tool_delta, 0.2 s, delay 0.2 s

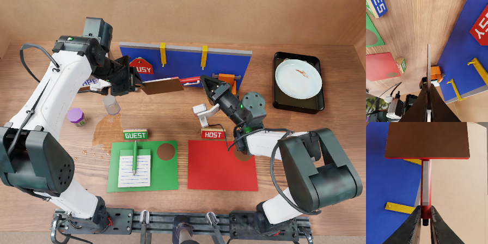R 71 584 436, -64 -6 76, -19 -95 -24, 12. L -126 583 420, 51 83 23, -7 -23 97, 5. Camera 799, 1 89 45, 100 -1 0

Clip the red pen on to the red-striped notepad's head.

R505504517498500499488 L500500500500500500495
